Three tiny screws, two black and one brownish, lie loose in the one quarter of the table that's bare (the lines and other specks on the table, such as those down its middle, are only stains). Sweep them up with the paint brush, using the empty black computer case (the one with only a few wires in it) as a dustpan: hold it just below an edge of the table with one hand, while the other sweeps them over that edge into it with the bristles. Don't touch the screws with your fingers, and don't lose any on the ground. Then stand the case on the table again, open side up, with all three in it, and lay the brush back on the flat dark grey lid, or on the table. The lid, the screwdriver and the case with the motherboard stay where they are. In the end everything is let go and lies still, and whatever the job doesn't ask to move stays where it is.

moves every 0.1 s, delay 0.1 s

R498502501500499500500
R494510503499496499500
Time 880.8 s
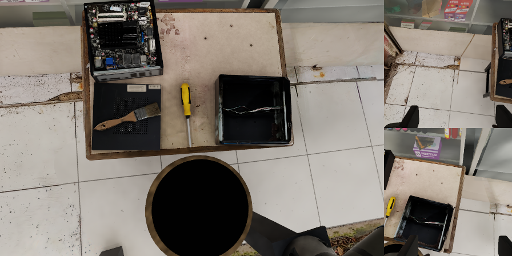C580 R596581279490588547597499524088 L418579236487587547597502523087

R487520507498491499500
R481533510497487498500
R476542512496483498500
R473552511496479498500
R472559510495476499500
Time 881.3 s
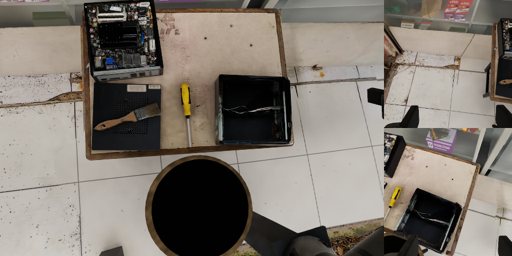C580 R588595283483590540590498544088 L418579236487587547597502523087

R472565507496473500500
R472568504496472500500
R474571498498470501500
R476571493498470503500
R480569487499470505500
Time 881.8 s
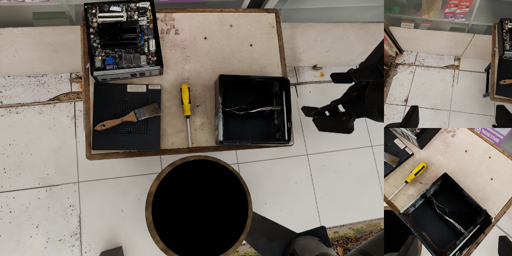C580 R575626284467591524562501579088 L418579236487587547597502523087

R483565483500471506500
R486561478502472506500
R489554476503474507500
R491546474503476507500
R493539474503479507500
